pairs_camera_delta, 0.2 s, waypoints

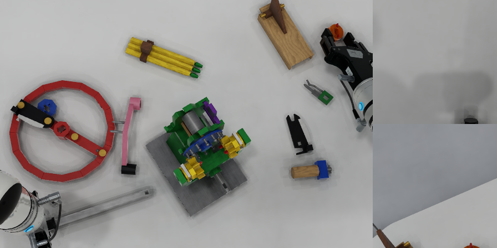R 266 -148 982, -18 -71 68, 93 10 35, 39. L -228 161 893, -5 29 96, -33 -91 26, 28. Camera 935, 0 -27 -96

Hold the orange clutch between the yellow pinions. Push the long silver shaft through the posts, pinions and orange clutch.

R: position x=+0 y=-6 z=+3 rotation rx=+0.2 ry=+0.2 rz=-0.2 grip=+1 | L: position x=+0 y=+2 z=+8 rotation rx=+0.0 ry=+0.0 rz=+0.0 grip=+1
